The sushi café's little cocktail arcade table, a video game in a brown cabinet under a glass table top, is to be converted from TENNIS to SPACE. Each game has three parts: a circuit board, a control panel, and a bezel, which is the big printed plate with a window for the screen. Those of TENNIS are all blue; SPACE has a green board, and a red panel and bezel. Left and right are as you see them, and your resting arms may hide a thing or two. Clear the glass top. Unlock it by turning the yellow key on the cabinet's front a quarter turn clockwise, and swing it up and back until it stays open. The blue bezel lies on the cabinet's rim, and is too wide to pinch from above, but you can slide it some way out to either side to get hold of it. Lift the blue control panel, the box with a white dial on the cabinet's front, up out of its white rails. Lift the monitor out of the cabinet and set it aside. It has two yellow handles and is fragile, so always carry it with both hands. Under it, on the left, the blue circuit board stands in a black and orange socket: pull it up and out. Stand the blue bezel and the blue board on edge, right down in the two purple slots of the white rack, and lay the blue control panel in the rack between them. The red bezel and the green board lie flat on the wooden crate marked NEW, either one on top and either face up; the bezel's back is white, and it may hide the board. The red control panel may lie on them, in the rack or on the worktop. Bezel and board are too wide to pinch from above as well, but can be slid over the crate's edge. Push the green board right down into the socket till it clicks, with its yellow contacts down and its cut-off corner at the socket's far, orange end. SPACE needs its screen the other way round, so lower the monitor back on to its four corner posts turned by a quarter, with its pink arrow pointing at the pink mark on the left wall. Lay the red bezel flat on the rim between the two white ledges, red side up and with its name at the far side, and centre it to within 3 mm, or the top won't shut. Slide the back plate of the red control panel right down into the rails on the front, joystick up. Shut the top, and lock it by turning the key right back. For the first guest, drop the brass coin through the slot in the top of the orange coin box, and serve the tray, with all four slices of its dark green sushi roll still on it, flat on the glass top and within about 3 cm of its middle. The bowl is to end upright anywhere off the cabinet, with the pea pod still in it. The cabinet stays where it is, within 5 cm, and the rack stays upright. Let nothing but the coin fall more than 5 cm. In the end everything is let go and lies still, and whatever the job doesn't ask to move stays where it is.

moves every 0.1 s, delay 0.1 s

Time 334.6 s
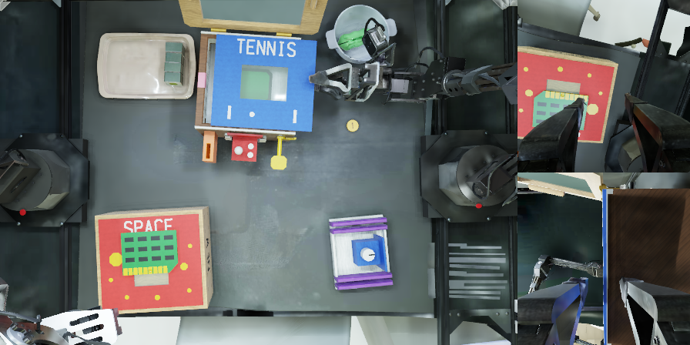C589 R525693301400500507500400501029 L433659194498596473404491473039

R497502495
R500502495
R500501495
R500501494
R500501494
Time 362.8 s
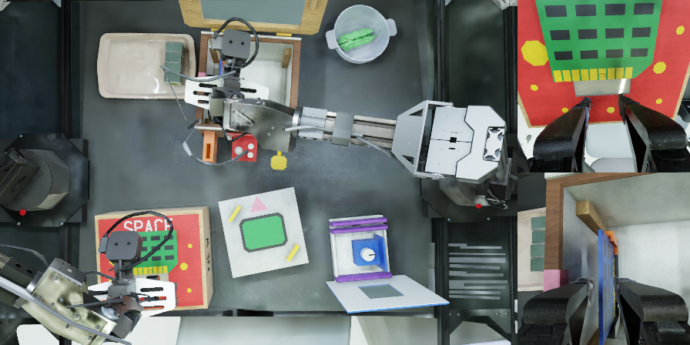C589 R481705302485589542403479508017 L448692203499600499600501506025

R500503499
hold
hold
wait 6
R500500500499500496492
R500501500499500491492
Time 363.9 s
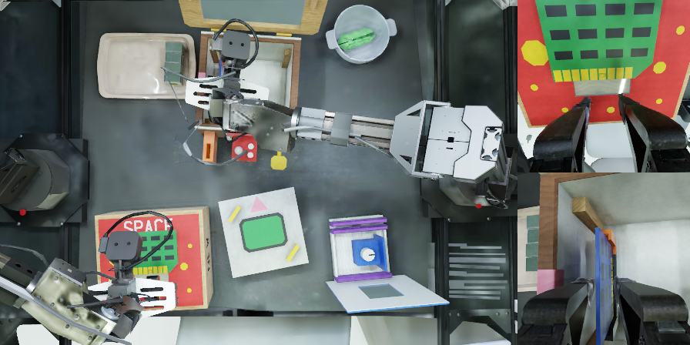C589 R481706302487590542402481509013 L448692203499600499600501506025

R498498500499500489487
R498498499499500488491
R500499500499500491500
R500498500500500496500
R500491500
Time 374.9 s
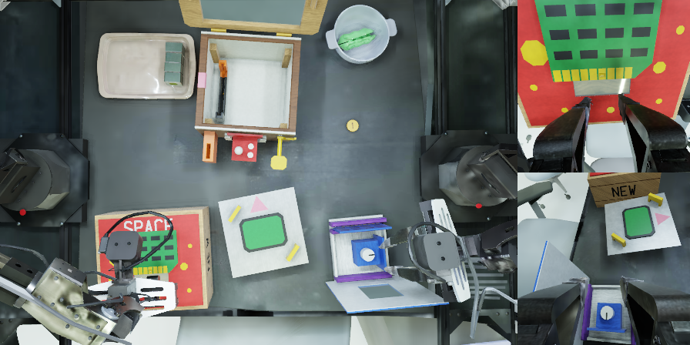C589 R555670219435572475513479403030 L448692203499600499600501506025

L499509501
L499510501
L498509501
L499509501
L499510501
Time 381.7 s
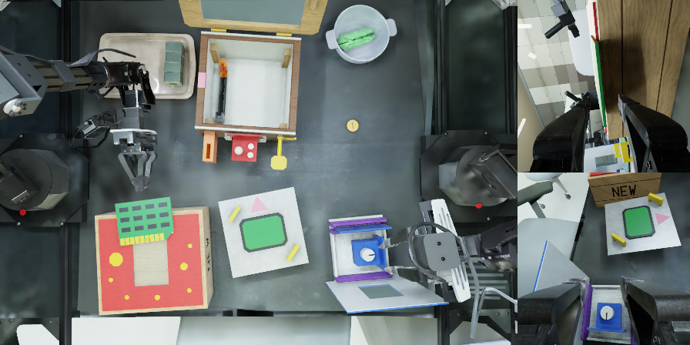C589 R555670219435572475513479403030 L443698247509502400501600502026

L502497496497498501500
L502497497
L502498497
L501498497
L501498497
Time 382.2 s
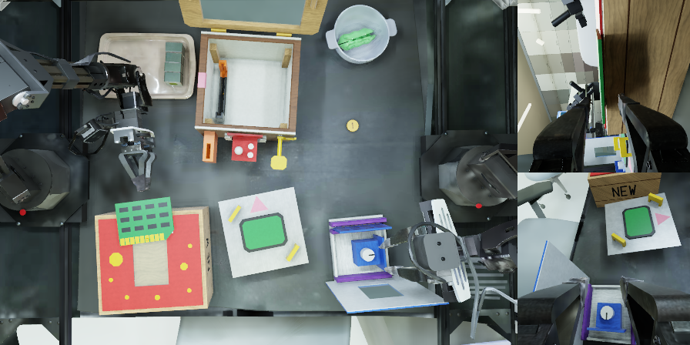C589 R555670219435572475513479403030 L444698247511500401500600500026

L501498498
hold
hold
hold
hold
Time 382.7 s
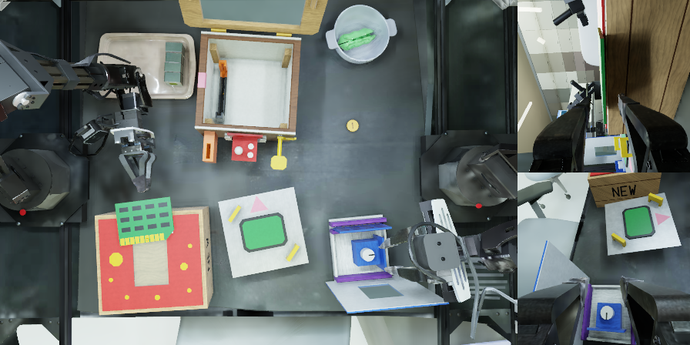C589 R555670219435572475513479403030 L444697247511499401500600499026

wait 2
L499500493500499499500
L498500486500498500500
L500500481
L502500479
L502500486
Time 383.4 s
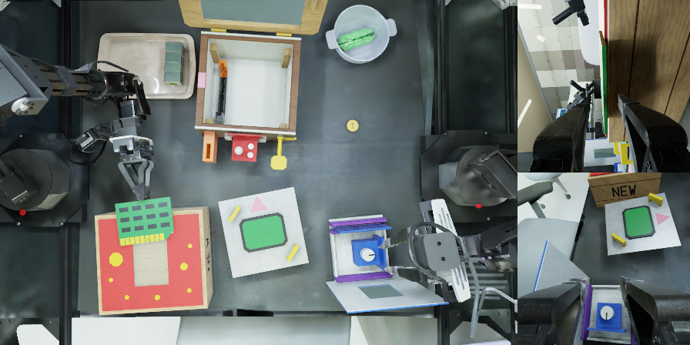C589 R555670219435572475513479403030 L444697241512499401499600499026

L500500494
L500500499
hold
hold
L500501501501499499474
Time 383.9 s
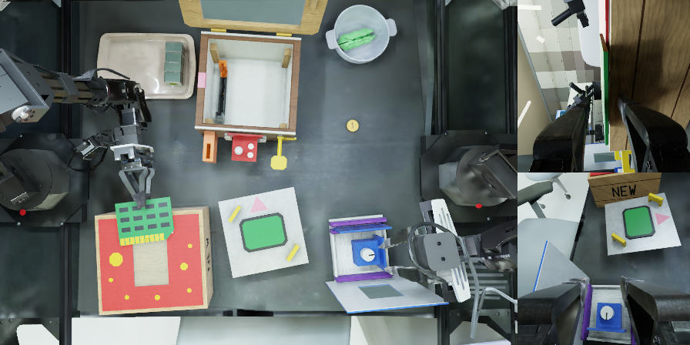C589 R555670219435572475513479403030 L444697239512499401499600499026

L500500501501499499474
L500500501500500499488
hold
hold
hold
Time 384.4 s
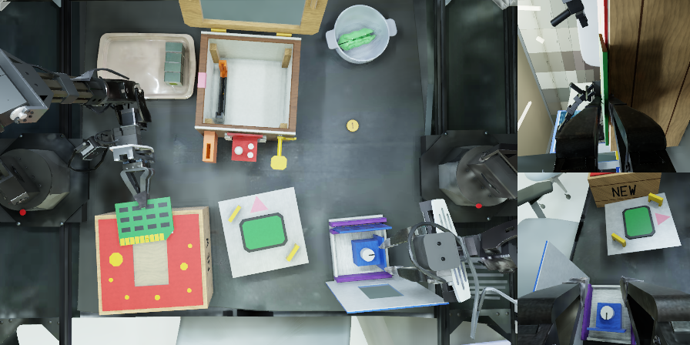C589 R555670219435572475513479403030 L444697239512500401500600500003

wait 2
L501489500
L501478500
L504470503503499494497
L506469505504498488497
L512472510507497480497
L517475514510496473497
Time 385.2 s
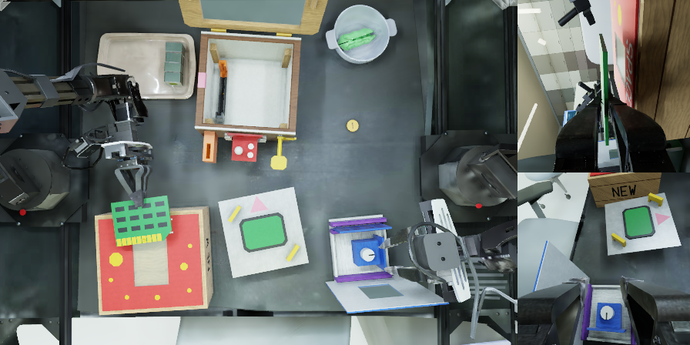C589 R555670219435572475513479403030 L445687240514502401512599503004

L521477518514497466497
L522479520516498464497
L521480520518499463497
L521482520519501463497
L519484520520503464497
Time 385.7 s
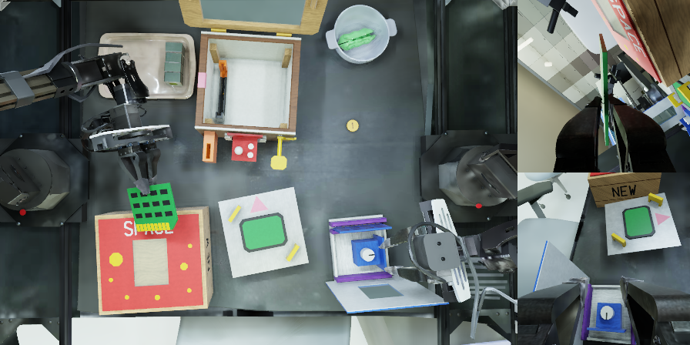C589 R555670219435572475513479403030 L453678248520515403561575524003

L518486519521505465497
L517487519522507466497
L516488519523508466497
L515489518523510466498
L514490517523511467497
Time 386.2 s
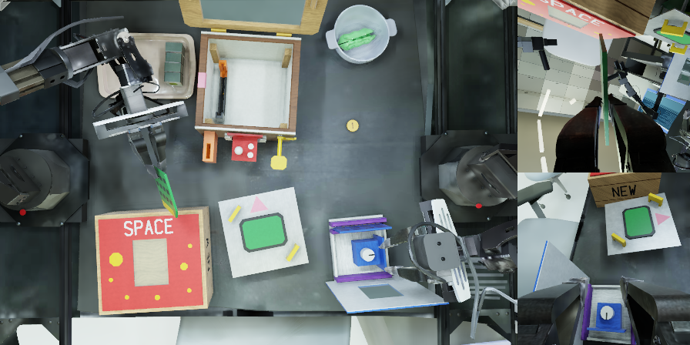C589 R555670219435572475513479403030 L458675254521532408590531531003

L514490517524513468497
L514490516524514468497
L513489515523517468497
L513490514523519468498
L513489514523520469497
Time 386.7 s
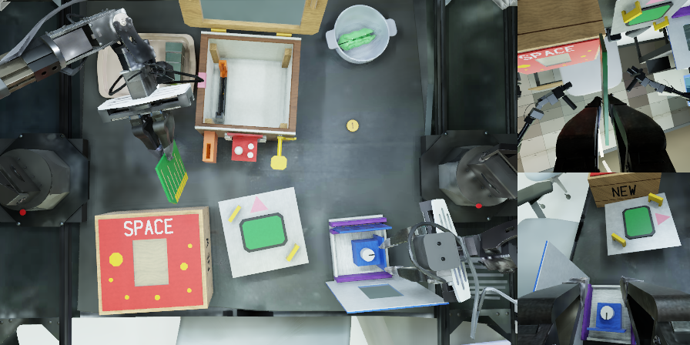C589 R555670219435572475513479403030 L462673262521551417597478511003

L513488514523520469498
L513488514523522470497
L513488514523523471497
L513488513523524472498
L513487514522525472497
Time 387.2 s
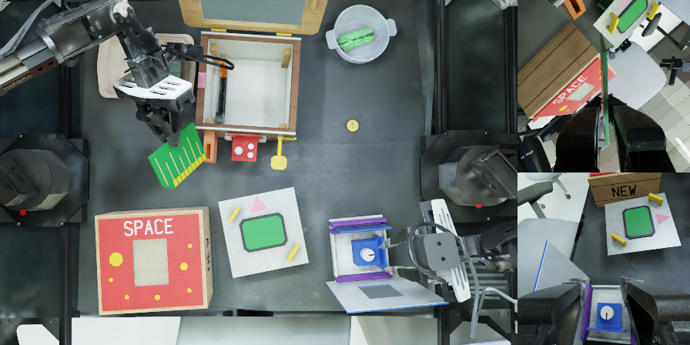C589 R555670219435572475513479403030 L464672268520566428576443468003

L513486514522526473497
L513486514522527474497
L514486514522528475497
L514486514522529475497
L514487514521530476497
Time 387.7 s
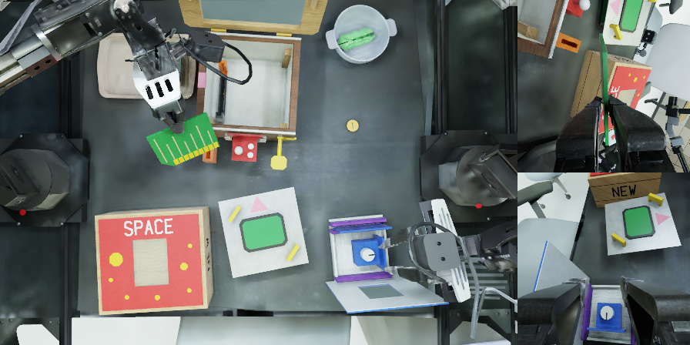C589 R555670219435572475513479403030 L467670275519580443526440424003

L515487514521531478497
L515487516521531479497
L516487516521532480497
L517489516521533482497
L518490516521533484497
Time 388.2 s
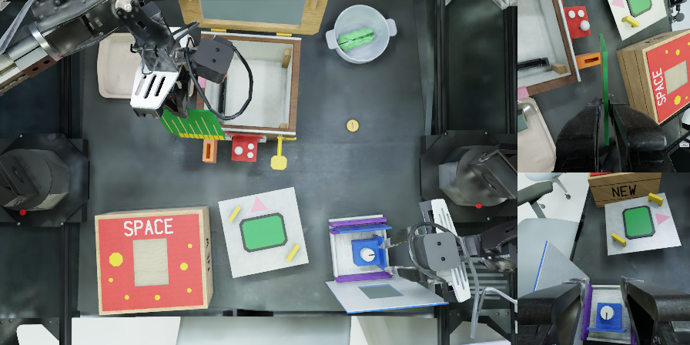C589 R555670219435572475513479403030 L470668282518589459469465411003

L518491517520534486498
L518491518520534487497
L519492518520535489498
L520493517519536491497
L520496517518536493497
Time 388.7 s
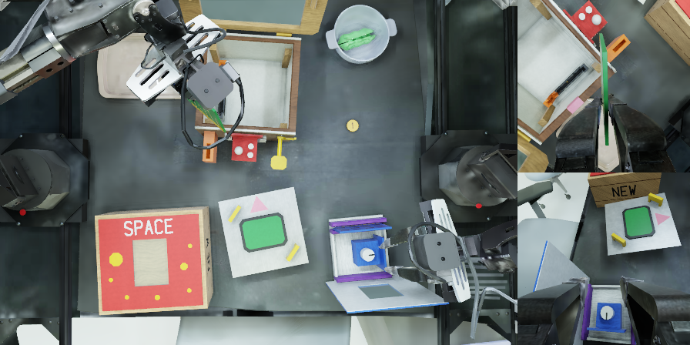C589 R555670219435572475513479403030 L474668290514596476423495436003

L519497518518536495497
L519502519517536498497
L519504519517536500497
L517509517514532502497
L514512515511528503497
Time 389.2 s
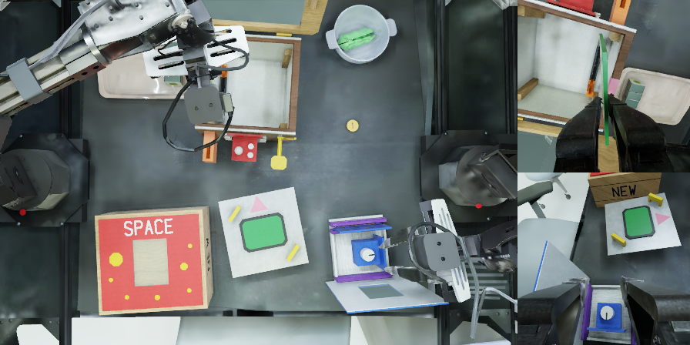C589 R555670219435572475513479403030 L479672298504600491402503482003

L511516510508519501497
L508518507506512499497
L505523503504506498497
L502526499502503498497
L503516498501502498497
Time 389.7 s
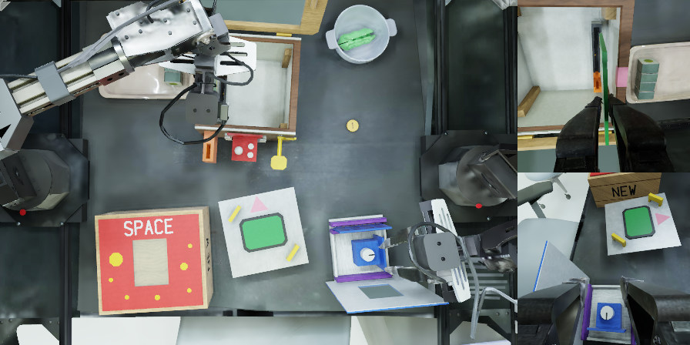C589 R555670219435572475513479403030 L479685302499600499400499503003

L504504498501502497497
L506497499501502497497
L506496499501502497497
L506495498501502497497
L507494498501502497497
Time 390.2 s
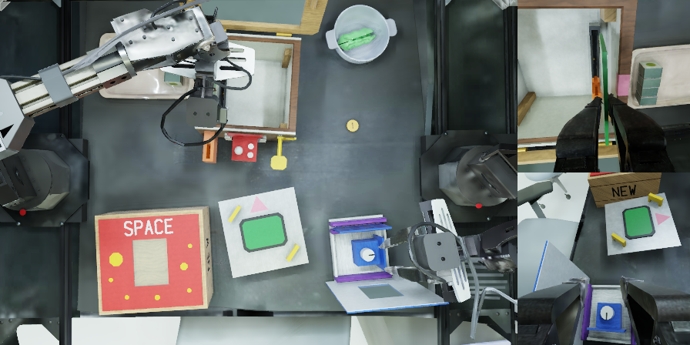C589 R555670219435572475513479403030 L479687302499600499400499504003

L505494498501501497497
L504495499
L503495499
L502495499
L502495500
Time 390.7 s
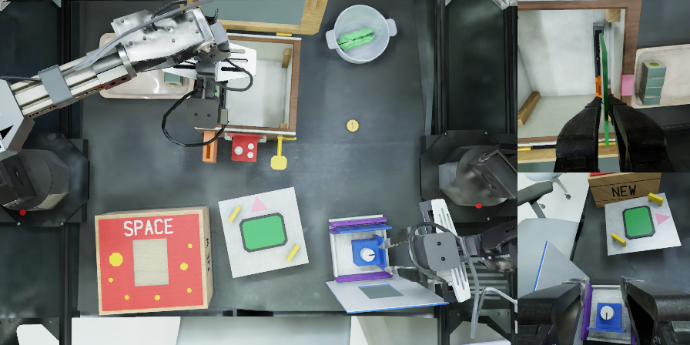C589 R555670219435572475513479403030 L480687302500600500400500505003

L501497501
L501498501
L501498501
hold
hold
hold
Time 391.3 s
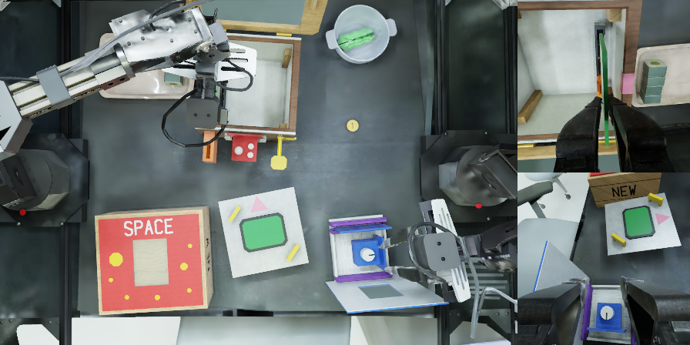C589 R555670219435572475513479403030 L481686302501600500400501505003

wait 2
L500505501
L500509501500501500497
L500511502
L497514500499501500497
L497515500
L496515500
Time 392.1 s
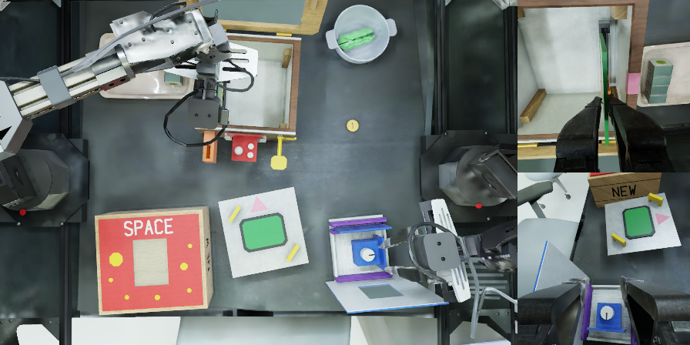C589 R555670219435572475513479403030 L482688302504600501400504506003

L496515501499500501497
L496515501
L495513501
L495510501
L494509501
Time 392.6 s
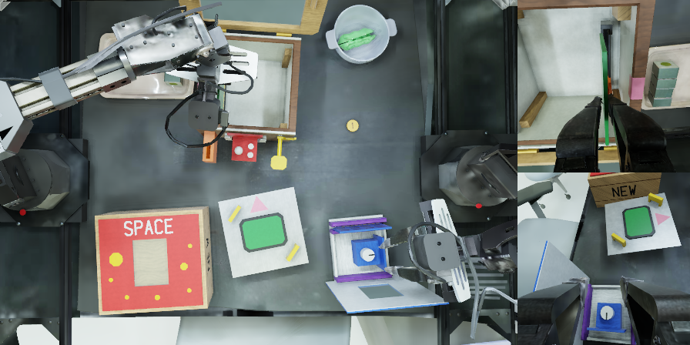C589 R555670219435572475513479403030 L482690302505600501400505507003

L494508501
L494508501
L495508501
L496506501
L498505501
L498504500
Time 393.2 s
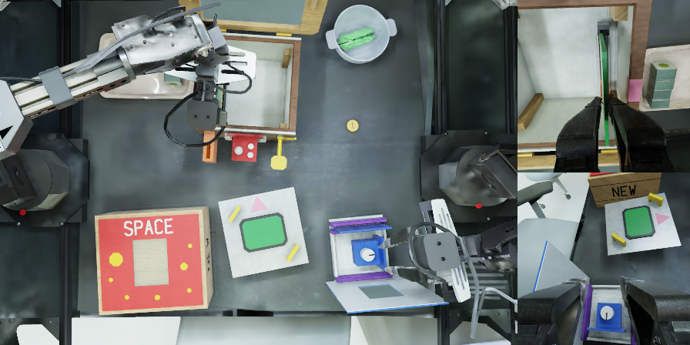C589 R555670219435572475513479403030 L481691302504600500400504506003

L499503500
L500502500
hold
hold
L500503501
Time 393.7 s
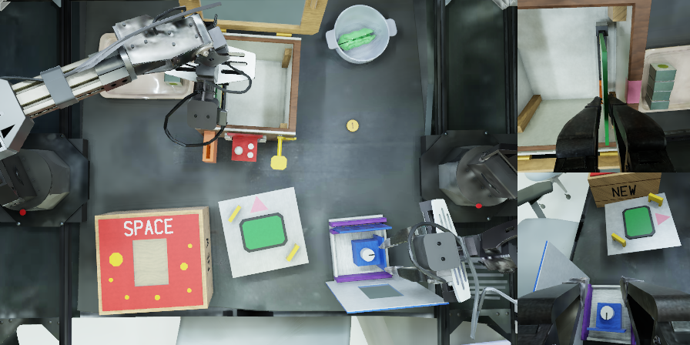C589 R555670219435572475513479403030 L481692302504600500400504506003

L500506501500500501497
L500507500
L499508500
L500508499499501502498
L499508499
L500508499
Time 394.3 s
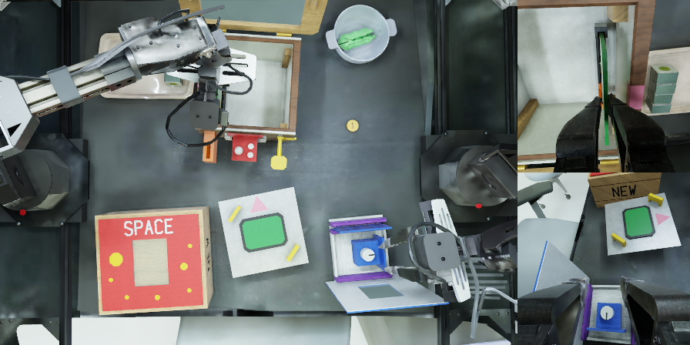C589 R555670219435572475513479403030 L481695302502600499400502506003

L500507500
L500507499
L500508500
L500509500
L500508499
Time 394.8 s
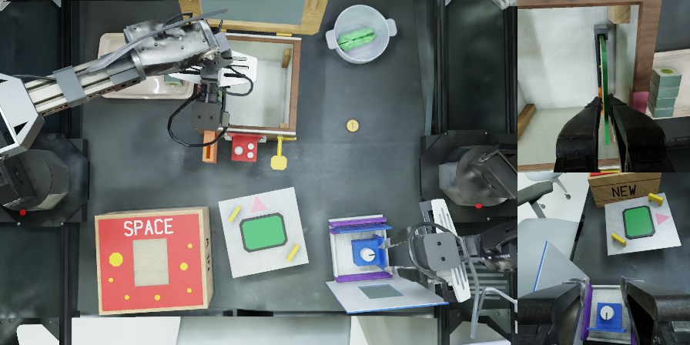C589 R555670219435572475513479403030 L481698302501600499400501507003

L500507500
L500508500501500499498
L500508500
L500508499
L500508499
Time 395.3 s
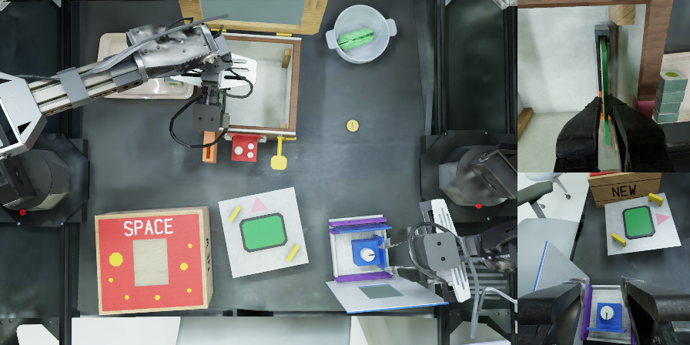C589 R555670219435572475513479403030 L481702303502600499400502507003

L500508499
L500508500
L500508500
L500508500
L500500500
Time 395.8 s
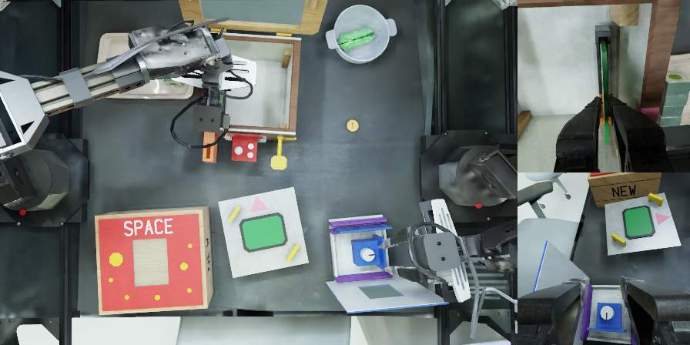C589 R555670219435572475513479403030 L481704303502600499400502507003

L500500500
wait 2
L501501500
L501504500
L501506500
L501505499
L501503499
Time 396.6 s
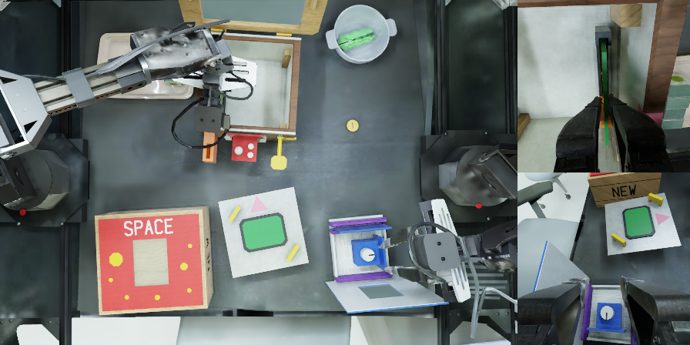C589 R555670219435572475513479403030 L481706303502600499400502507003

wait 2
L500504500
L501507500
L500508499
L500507499
L500507500
L501507500
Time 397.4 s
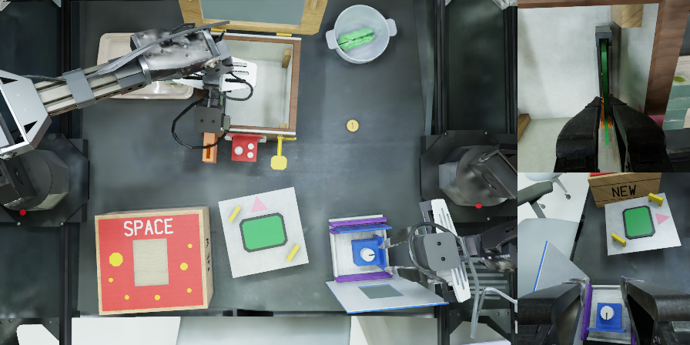C589 R555670219435572475513479403030 L481706303502600500400502507003

L500507500
L500507500
L500507500
L500507500
L500507500
R490506498511497493500 L501505500500500502514
R479510497521495487500 L501503499500500504506
R471514497526493481500 L502499499500500505506
R470514496526492479500 L502495499500500505500
R469515496523491478500 L503484499501501503500
R469514495521490477500 L503474500
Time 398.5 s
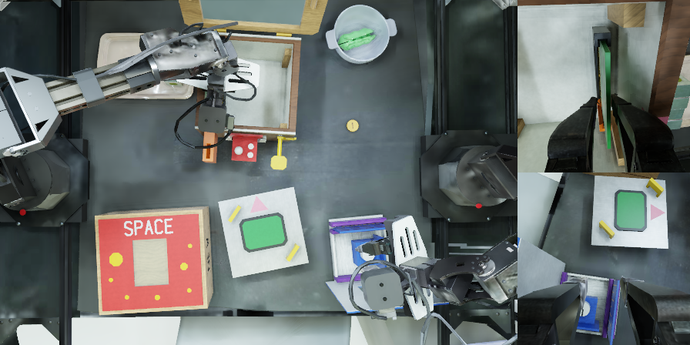C589 R543677217460591499526511404030 L481706303496600499400496506012

R469515495518488476500 L505465498
R468515495516486475500 L505459497
R468517495513484475500 L510453486499503496500
R469518495511484475500 L514452477498505495500
R471520495508482475500 L519458458493509495507
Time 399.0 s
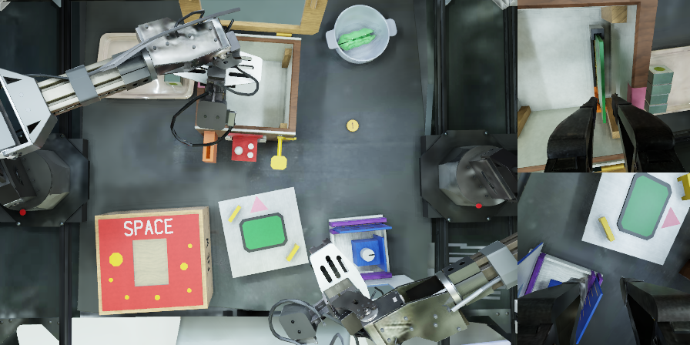C589 R530685215492598518552519417030 L481695302494600498400494507012

R472522496507481475500 L520465443490512496507
R476527498508479475500 L518475430486515498507
R481531500509477475500 L515483426484516499500
R490517500505485485500 L512496425483517502506
R496501500502494495500 L509508427482518504500
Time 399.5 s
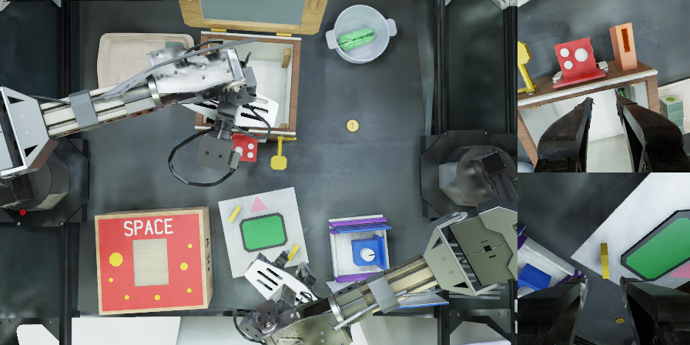C589 R519700214523591534580502441030 L488686276493598481403498526022

R499491499 L507518427482518506500
R500489499 L506522428483517506500
R500490499 L504525430483516506500
R500490499 L502527430483515506500
R500490499 L501516455489510504500
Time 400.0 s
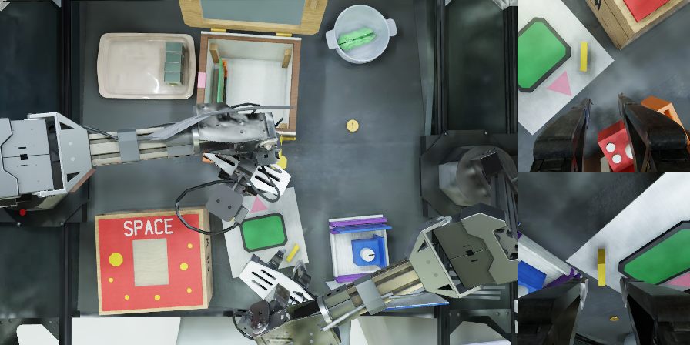C589 R518702215524590536582501443030 L490697247476589461413498549025

R500491499 L501505477495505501500
R500492499 L502496493
R500495499 L503494497
R500498499 L503495497
L502495497
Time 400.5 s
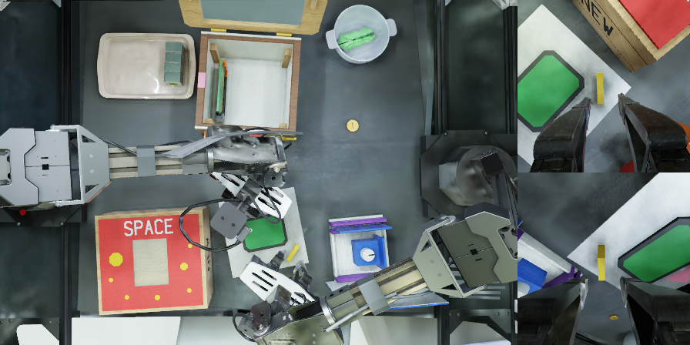C589 R518700214523591535582501443030 L489701238471585457416499554025

L501496498
L501497498
L501498499
L500498498
hold
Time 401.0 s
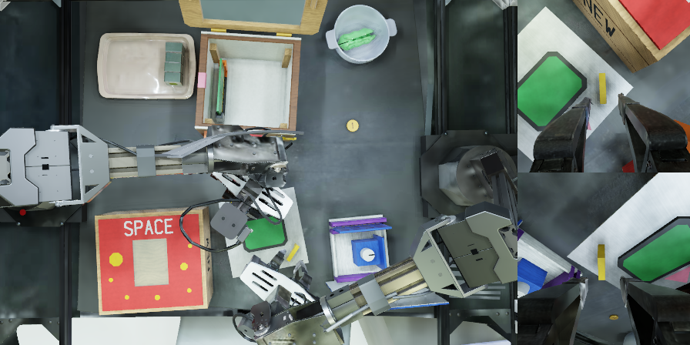C589 R518699214523591535582501443030 L490700238472585456416500555025

hold
R503508501 L498506495
R505515502 L496513491
R507521504 L494518488
R508521507 L492519488
R508519507 L491517491
R506517507 L492515493
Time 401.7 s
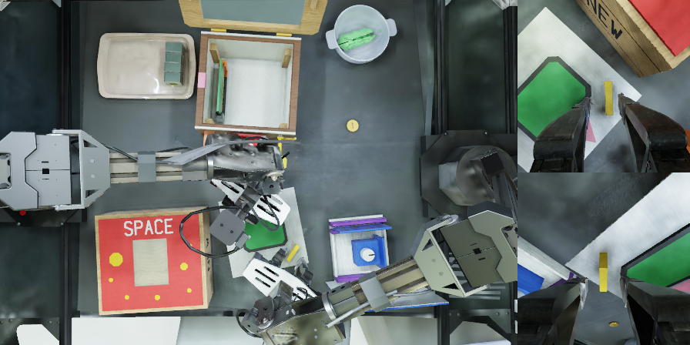C589 R519706215522591535583501444030 L489705234473586456416501555025

R505512506 L494510495
R503507506 L495506497
R503504505 L495504499
R502503505 L496502500
R502504505 L496502500
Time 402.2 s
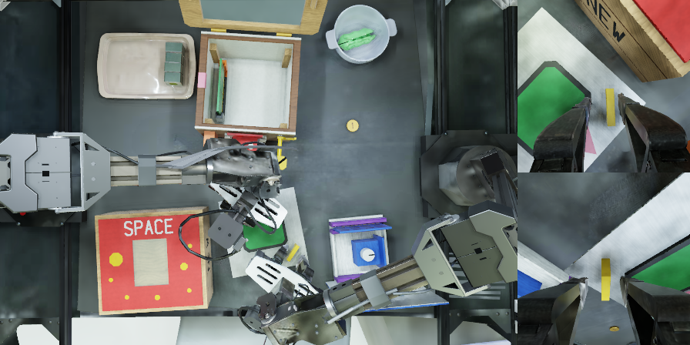C589 R520708216522591535583501444030 L488707233473586456416501555025

R502503505 L496502500
R502503504 L497501500
R501502503 L498500500
R501502503500502499471 L499500500500501500475
R500501502500501499471 L500499500500501500475
R500500500500501500485 L500499500500500500488
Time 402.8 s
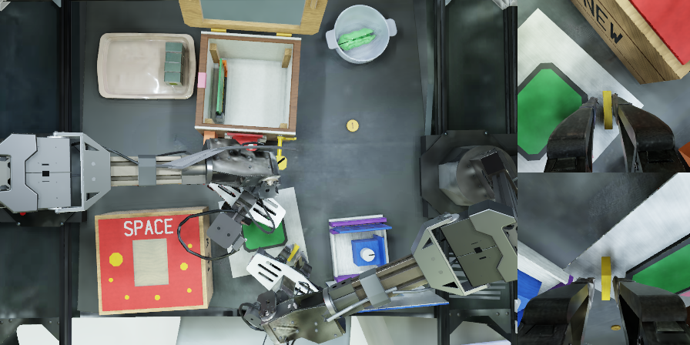C589 R521708217523591535582501443008 L487708233471585456416500555008

R500500500500500500493 L500499500500500500493
R500500500500500500493 L500499500500500500493
R500501500500500500493 L500499500500500500493
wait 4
R500489500 L500488500
R500477500 L500476500
R500465500 L500464499
R501459499 L501459499
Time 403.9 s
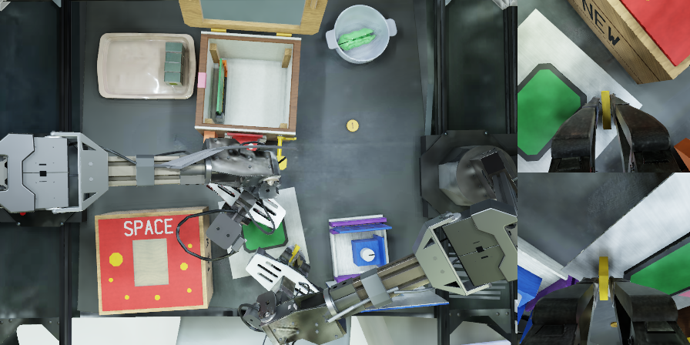C589 R520705217523591535582501443008 L487704233471585457417500555008

R501455499 L501455499
R501452499 L500452499
R501449499 L500449499
R501447500 L500447499
R501450506499497500493 L500452502499497499493
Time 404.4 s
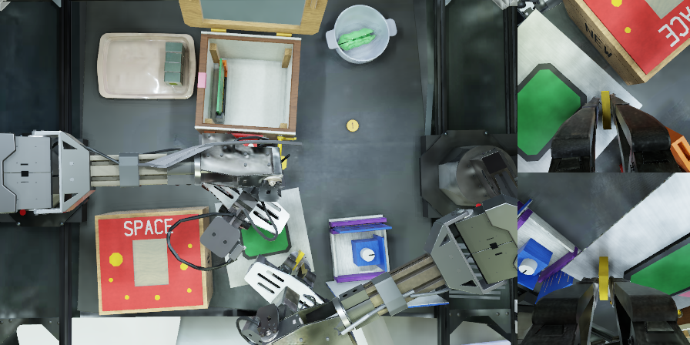C589 R520684217523591535582501443008 L487684233470585457417499556008

R502455511500495500493 L499456505499495499493
R501465524500492500493 L496466511499491499493
R500473533500489501493 L494474517499488499493
R501484545500485500493 L494484523499484498493
R500492552500482501493 L494492527499481499493
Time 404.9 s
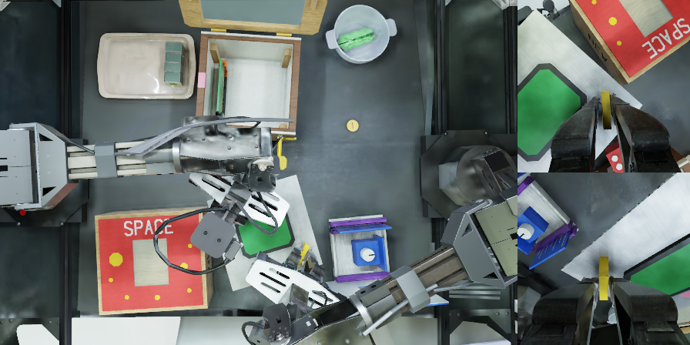C589 R520672225519591538589501454008 L486672237476585454411499546008

R499497555500480500493 L494496529500479499493
R498498557500480501493 L494498528500479499493
R497499557500480501493 L495499528500479499493
R496498558501480501493 L496499529500479499493
R496499557501480500493 L498500528499479499493
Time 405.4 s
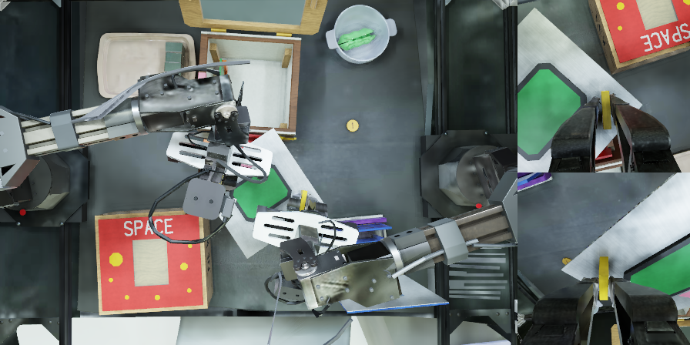C589 R520670249506591540599501483008 L483670250491585449401499516008

R495499557501480500493 L499499529499479498493
R493499557501480501493 L499500529499479499493
R493499557501480501493 L500500529500479499493
R492499557501480501493 L501500530500479499493
R491499556501480501493 L502501530500479499493
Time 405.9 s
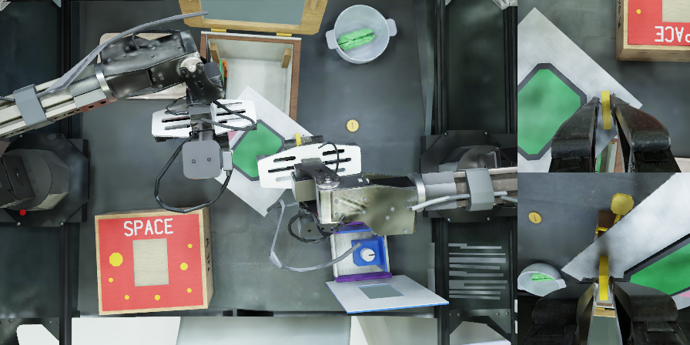C589 R517670273493591540599501515008 L481670262508586449401500484008

R490499556501480501493 L503501531499479499493
R489500555501480501493 L504501531499479499493
R489500556501480501493 L505501531500479499493
R488500555501480500493 L505501531500479499493
R488503551501482500493 L505504531500480499493
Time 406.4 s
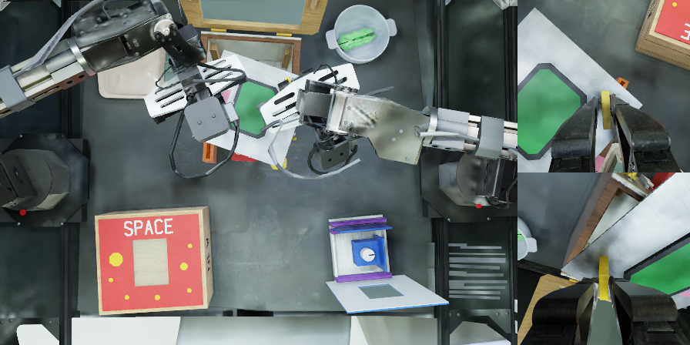C589 R513670297480591535589502546008 L483670275524586454412500453008

R486505548501484501493 L504507530500482499493
R488511538501487500493 L503513525500486499493
R490516531501490500493 L503517520500489499493
R493523519501494500493 L502524513500493499493
R495529512 L501530508499496500493
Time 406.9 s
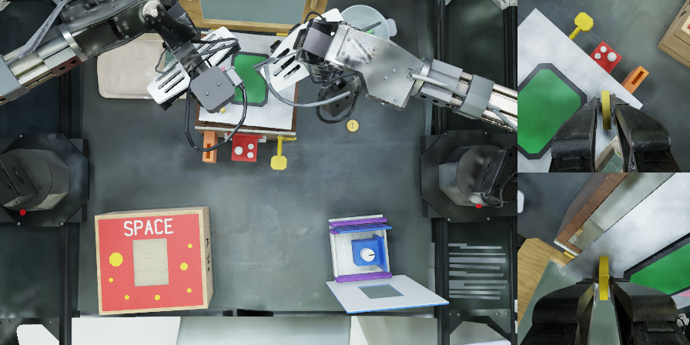C589 R509674313473591530577502563008 L484674285534585461423501436008

R497533508 L501534504
R499536505 L502537503
R500526505 L503528503
R500515504 L503517503
R499507504 L502509502
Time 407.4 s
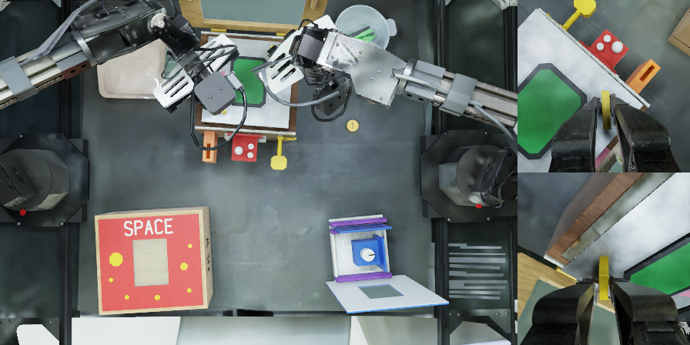C589 R508685314471591530576503565008 L484684286535586461425501434008

R500506504 L502508502
R499505504 L501507502
R499505503 L502506501
R499503503 L502504501
R498501502 L501502500
